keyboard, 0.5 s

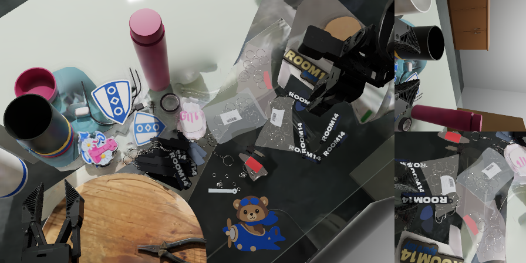R 259 888 328, -24 97 -3, 36 11 93, 19. L -265 772 124, -12 20 97, 99 -4 13, 42. Camera 976, 0 96 28, 100 0 0

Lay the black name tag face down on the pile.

R> a32 r30 s11 q6 j11 x13 L> d28 r10 w5 i2 e8 x1
